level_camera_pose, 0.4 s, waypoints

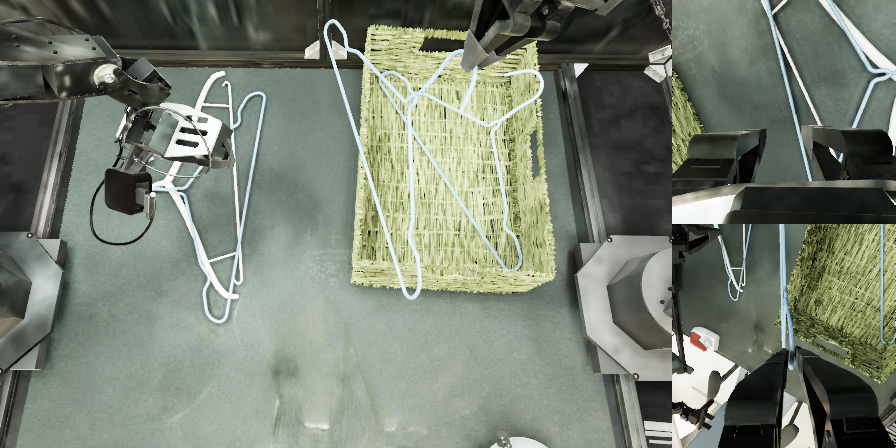R 131 368 291, -43 90 -11, 86 44 24, 3. L -158 597 299, 30 95 -2, -90 29 33, 28. Camera 710, 1 94 33, 100 -1 0
R533592323457590489586544524003 L460649325530595498410529533028

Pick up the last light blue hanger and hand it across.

R550591334488599493586514548000 L449666338500600500413500549028
